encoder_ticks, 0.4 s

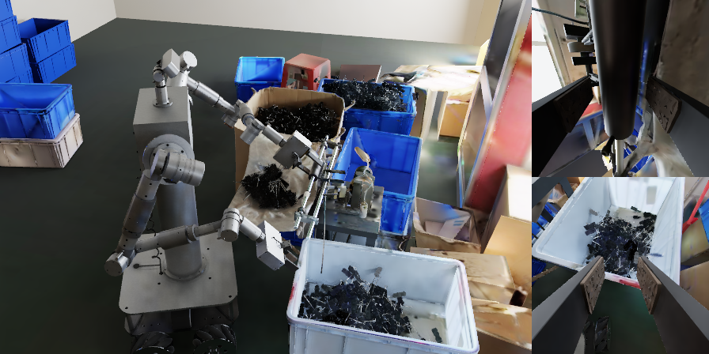R joints 67 -111 -68 -134 19 69 -7, 358 -434 41, 67 -6 -74, -8 -100 1, 35. L joints 40 90 -34 -101 0 75 22, 532 22 116, 75 -33 -57, -53 23 -82, 59. Camera 109 -1553 1178, 11 82 -56, 99 -14 0
2812,781,1271,525,2267,2829,1970,35,2502,3076,1662,904,2050,2896,2304,59

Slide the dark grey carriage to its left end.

2812,781,1271,525,2267,2829,1970,35,2514,3064,1655,782,2050,3002,2311,58
